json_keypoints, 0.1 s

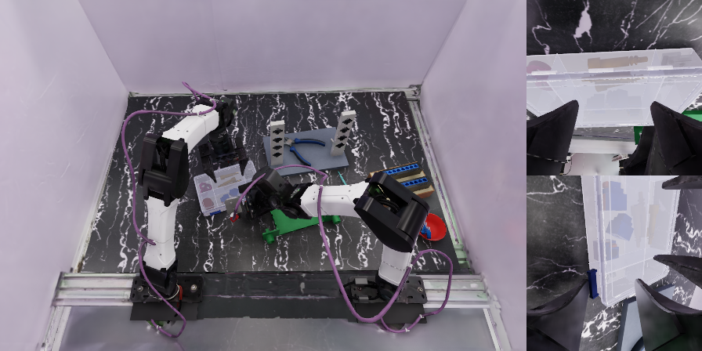R 276 66 51, 36 63 -69, 74 25 62, 53. L 347 151 54, -11 -4 -99, 29 -96 1, 82. Camera -186 13 939, 51 2 -86, 1 -100 -2
{"right": {"points": [232.0, -9.5, 133.7, 248.6, 57.2, 28.7, 302.9, 75.1, 74.1]}, "left": {"points": [359.9, 155.8, 173.4, 362.0, 102.1, 54.5, 332.5, 200.2, 53.8]}}

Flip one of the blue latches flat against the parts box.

{"right": {"points": [235.0, -12.3, 148.6, 253.7, 57.0, 45.7, 306.7, 74.2, 92.8]}, "left": {"points": [357.9, 156.9, 166.6, 359.5, 103.2, 47.5, 330.1, 202.1, 47.3]}}
